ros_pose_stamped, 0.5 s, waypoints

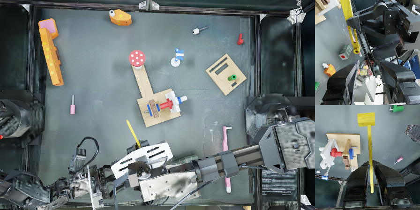R -72 25 196, 22 9 -97, -39 92 -1, 4. L -159 51 203, 22 -95 -22, -30 -28 91, 36. Camera 10 10 846, 5 -6 -100, 1 -100 6
right_pose: {position: {x: -0.0718, y: 0.0251, z: 0.1955}, orientation: {x: -0.196, y: 0.973, z: 0.020, w: 0.119}}
right_gripper: {position: 0.0043}
left_pose: {position: {x: -0.1590, y: 0.0512, z: 0.2031}, orientation: {x: 0.779, y: -0.053, z: 0.180, w: 0.598}}
left_gripper: {position: 0.0357}

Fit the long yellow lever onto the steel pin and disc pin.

right_pose: {position: {x: -0.0842, y: 0.0135, z: 0.2156}, orientation: {x: -0.207, y: 0.967, z: 0.045, w: 0.142}}
right_gripper: {position: 0.0000}
left_pose: {position: {x: -0.1553, y: 0.0358, z: 0.1993}, orientation: {x: 0.775, y: -0.058, z: 0.204, w: 0.596}}
left_gripper: {position: 0.0365}
